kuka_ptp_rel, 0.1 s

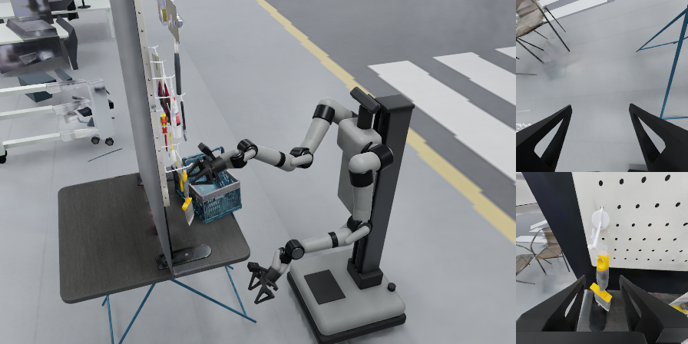R joints -33 -40 2 -80 -21 47 3, 763 54 340, 95 16 -27, 15 -99 -5, 55. L joints 6 14 0 -97 -1 40 1, 591 280 -106, 74 14 -66, -1 -97 -22, 90. Torso joints 504. Base. Camera 940 1440 1311, -25 -79 -56, -95 30 0

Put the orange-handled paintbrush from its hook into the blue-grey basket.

R: PTP_REL {A1 -3.40, A2 1.09, A3 0.91, A4 4.35, A5 2.36, A6 -2.41, A7 0.84}
R: GRIP(54.2)
L: GRIP(89.4)
